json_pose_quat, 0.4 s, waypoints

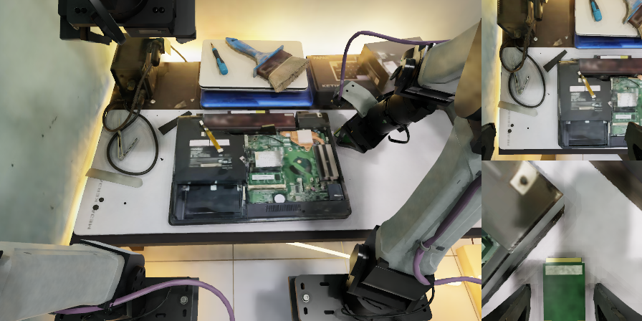R 326 -233 17, 30 29 -91, 69 -73 -1, 45. L 267 125 310, 46 0 -89, 1 -100 0, 90. Camera -82 16 563, 54 -2 -84, -2 -100 1
{"right": {"position": [0.326, -0.233, 0.017], "rotation": [0.083, -0.908, -0.359, -0.197], "gripper": 0.045}, "left": {"position": [0.267, 0.125, 0.310], "rotation": [0.001, -0.971, -0.004, -0.238], "gripper": 0.090}}

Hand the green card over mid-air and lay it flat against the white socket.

{"right": {"position": [0.328, -0.233, 0.017], "rotation": [0.082, -0.907, -0.363, -0.196], "gripper": 0.039}}
